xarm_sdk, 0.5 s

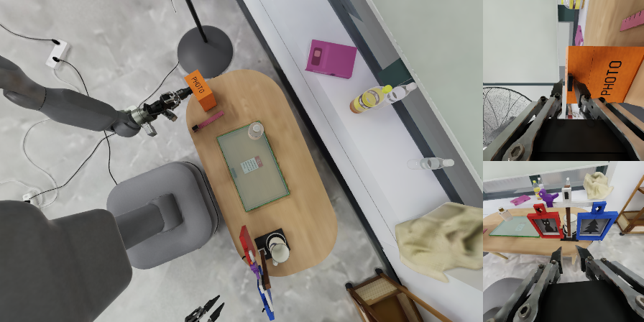R 167 -343 213, 81 15 -57, 19 -98 0, 29. L 331 462 137, 98 17 -4, -4 0 -100, 21. Camera 411 54 841, 2 6 -100, 93 -37 0
right.set_servo_cartesian([166.9, -342.7, 212.7, 179.5, -55.3, 11.3])
right.set_gripper_position(280)
left.set_servo_cartesian([331.1, 461.8, 136.7, -92.5, 0.3, -80.2])
left.set_gripper_position(204)

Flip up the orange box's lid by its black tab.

right.set_gripper_position(293)
left.set_servo_cartesian([329.5, 462.9, 134.6, -92.7, 0.0, -79.8])
left.set_gripper_position(194)
